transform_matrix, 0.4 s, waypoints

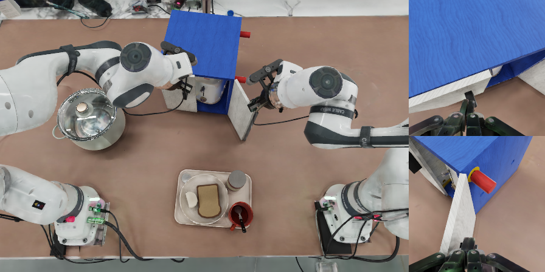R 320 -156 274, 36 23 -90, 55 -84 0, 1. L 388 105 273, 36 -20 -91, -49 -87 0, 1. Camera -89 23 1036, 35 0 -94, -1 -100 0
right matrix: 0.755 0.549 0.358 0.320 0.497 -0.836 0.233 -0.156 0.427 0.002 -0.904 0.274; gripper: 0.001
left matrix: 0.796 -0.486 0.361 0.388 -0.443 -0.874 -0.199 0.105 0.412 -0.001 -0.911 0.273; gripper: 0.001

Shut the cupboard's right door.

right matrix: 0.764 0.537 0.357 0.304 0.487 -0.843 0.227 -0.129 0.423 0.000 -0.906 0.273; gripper: 0.000
left matrix: 0.698 -0.552 0.457 0.322 -0.438 -0.833 -0.338 0.096 0.567 0.036 -0.823 0.252; gripper: 0.000
